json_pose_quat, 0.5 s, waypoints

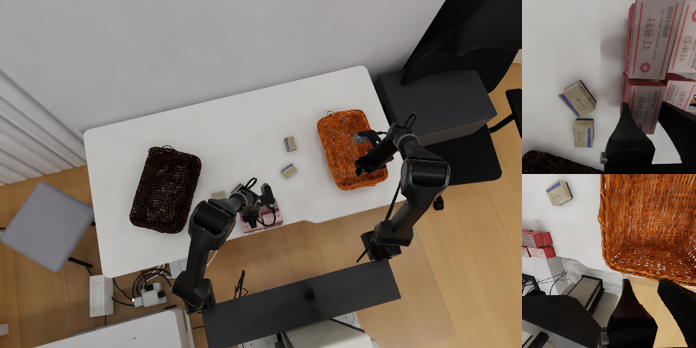R 238 -333 167, -13 31 -94, 2 -95 -32, 37. L 227 80 66, 4 0 -100, -100 -3 -4, 38. Camera -56 113 1428, 28 -8 -96, -26 -97 0
{"right": {"position": [0.238, -0.333, 0.167], "rotation": [0.159, -0.985, -0.021, 0.063], "gripper": 0.037}, "left": {"position": [0.227, 0.080, 0.066], "rotation": [0.014, -0.718, 0.696, -0.015], "gripper": 0.038}}

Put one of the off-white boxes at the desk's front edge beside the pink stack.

{"right": {"rotation": [0.159, -0.985, -0.021, 0.064], "gripper": 0.038}, "left": {"rotation": [0.013, -0.718, 0.695, -0.015], "gripper": 0.049}}
